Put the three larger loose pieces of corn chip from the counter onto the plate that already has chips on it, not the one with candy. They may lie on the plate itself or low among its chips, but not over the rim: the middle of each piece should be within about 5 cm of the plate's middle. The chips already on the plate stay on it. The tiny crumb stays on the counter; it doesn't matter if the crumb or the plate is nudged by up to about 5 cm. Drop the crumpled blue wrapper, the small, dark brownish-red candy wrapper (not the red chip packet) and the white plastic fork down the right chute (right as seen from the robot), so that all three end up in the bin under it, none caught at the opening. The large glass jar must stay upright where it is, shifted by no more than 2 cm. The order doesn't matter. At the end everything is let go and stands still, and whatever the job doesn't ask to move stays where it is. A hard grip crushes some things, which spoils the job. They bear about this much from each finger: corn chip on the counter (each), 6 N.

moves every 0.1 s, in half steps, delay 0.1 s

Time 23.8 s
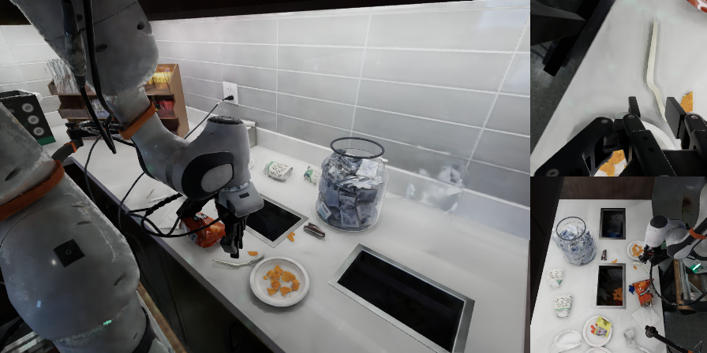C530 R476627377499600500520500598031e430476315

hold
hold
hold
hold
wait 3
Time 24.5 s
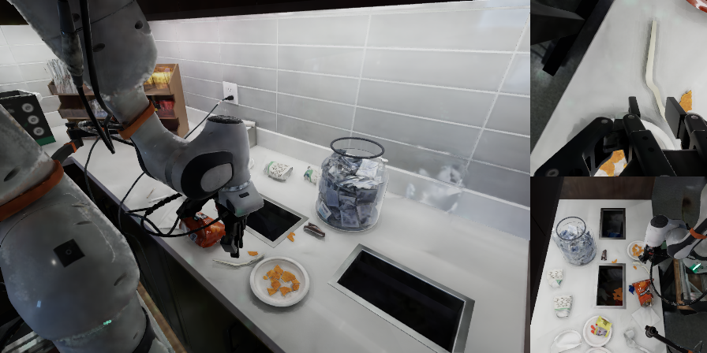C530 R477627377500600500520500598031e429476314

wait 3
R489518507
R478536513
R469552519
R466564522498502500500
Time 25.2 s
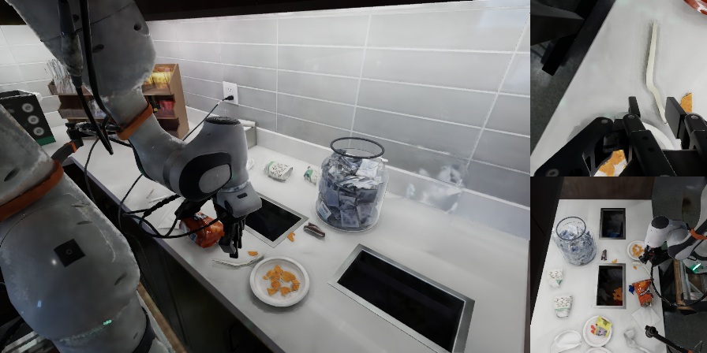C530 R475628377501600501520499598031e430476316

R471568519
R477568517
R487562513
R494556512
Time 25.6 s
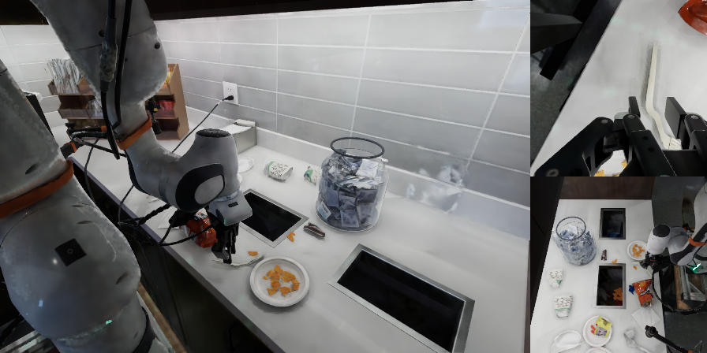C530 R471635379501600501521499598031e435477323

R501546512
R505538511
R507530513
R507524513
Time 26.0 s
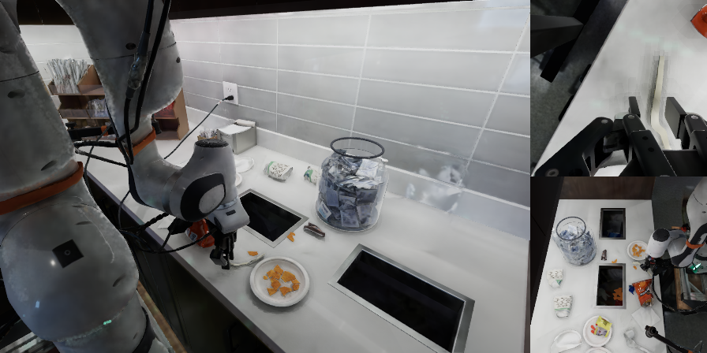C530 R469640378501600500521500598031e441478329

R507520513
R507518513
R508518510
R508518510
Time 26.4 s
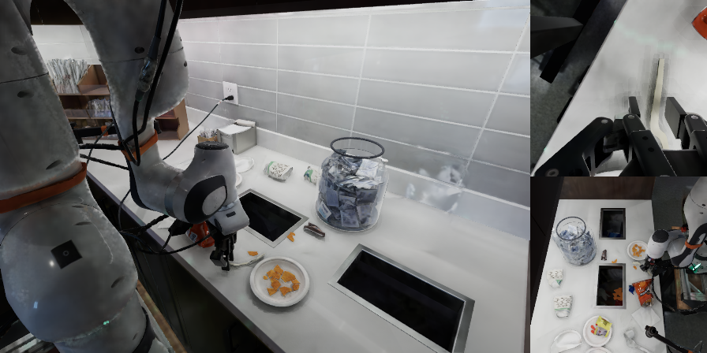C530 R469641379501600500521500598031e443478331

R510516508
R510516508
R510514508500502502469
R510514508500502502469
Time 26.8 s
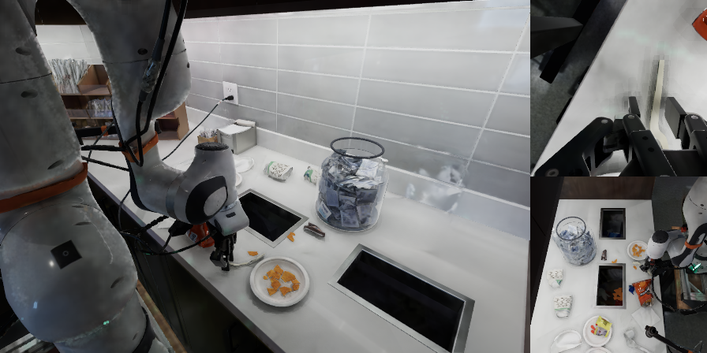C530 R469642379501600500521500598029e444479332

R508512506500500502472
R505510505500500502482
R503506503500500502491
R500504500498500500491
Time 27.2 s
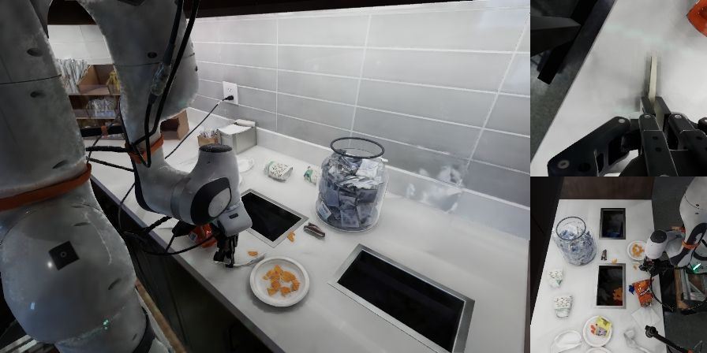C530 R470643380500600500522499598008e446479334

R497502497498498500491
R495502497
R495502495
R495502495
